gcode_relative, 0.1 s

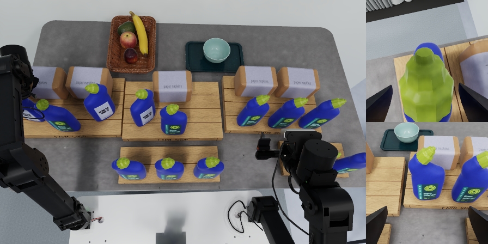R 198 -304 297, 79 -1 -61, -1 -100 0, 87. L 371 490 186, 7 51 -86, 98 -21 -4, 71. Camera -7 8 932, 37 -7 -93, -4 -100 6

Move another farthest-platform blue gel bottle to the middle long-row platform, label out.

T2 G91 G1 X0.1 Y0.9 Z-1.5 A0.0 B0.1 C0.1 S29.7
